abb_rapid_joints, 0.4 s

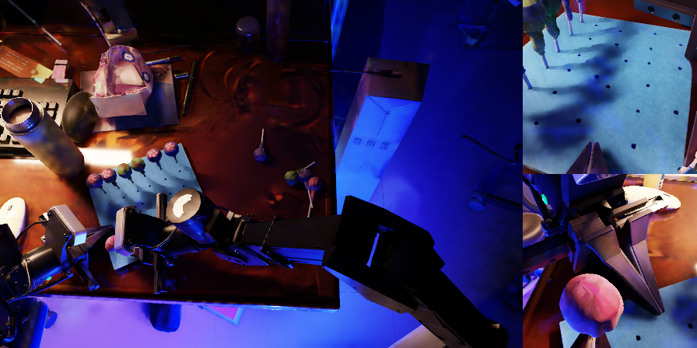R joints 35 131 79 30 -25 -12, 443 107 35, 42 83 -38, 89 -45 0, 2. L joints -4 138 94 -17 64 59, 498 123 17, 18 -91 -38, -98 -19 0, 0. Camera 158 -3 766, 36 -21 -91, -51 -86 0
T_ROB_R: MoveAbsJ [34.7,131.3,78.9,30.1,-24.7,-11.5], vmax, fine, tool0;
T_ROB_R: g_MoveTo 2.5;
T_ROB_L: MoveAbsJ [-3.8,137.9,94.5,-16.9,63.6,59.4], vmax, fine, tool0;
T_ROB_L: g_MoveTo 0.0;

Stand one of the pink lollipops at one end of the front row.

T_ROB_R: MoveAbsJ [34.6,131.1,78.7,28.5,-24.8,-11.6], vmax, fine, tool0;
T_ROB_R: g_MoveTo 15.1;
T_ROB_L: MoveAbsJ [-3.9,138.1,94.3,-18.1,62.9,59.5], vmax, fine, tool0;
